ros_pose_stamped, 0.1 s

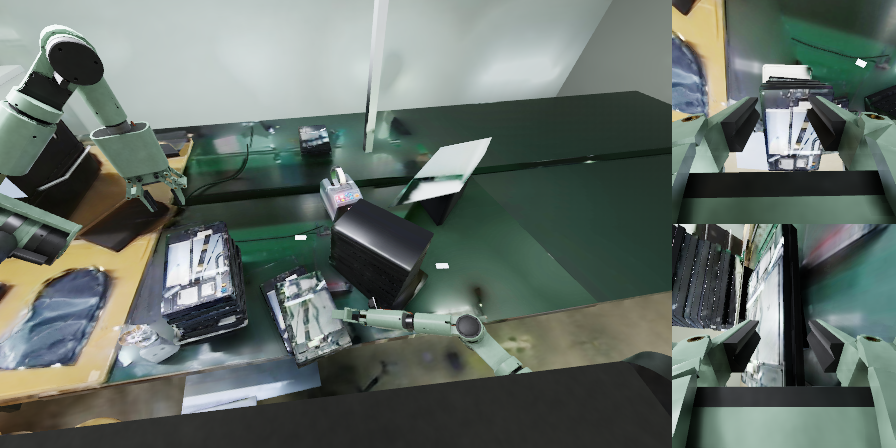R 422 -50 56, 36 81 -46, 16 -54 -83, 51. L 629 362 350, 0 0 -100, 25 -97 0, 51. Base. Head -6 48. Camera 105 -4 810, 66 -7 -75, -10 -99 0
right_pose: {position: {x: 0.4224, y: -0.0497, z: 0.0561}, orientation: {x: -0.853, y: 0.020, z: -0.200, w: 0.481}}
right_gripper: {position: 0.0510}
left_pose: {position: {x: 0.6286, y: 0.3618, z: 0.3497}, orientation: {x: -0.992, y: -0.124, z: -0.002, w: 0.001}}
left_gripper: {position: 0.0506}
base: {forward: 0.0000, left: 0.0000, turn_left: 0.000}
head: {pan: -0.104, tilt: 0.836}

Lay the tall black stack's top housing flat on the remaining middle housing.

right_pose: {position: {x: 0.4276, y: -0.0608, z: 0.0786}, orientation: {x: -0.852, y: 0.023, z: -0.199, w: 0.484}}
right_gripper: {position: 0.0524}
left_pose: {position: {x: 0.6285, y: 0.3619, z: 0.3495}, orientation: {x: -0.992, y: -0.124, z: -0.002, w: 0.001}}
left_gripper: {position: 0.0508}
head: {pan: -0.105, tilt: 0.834}
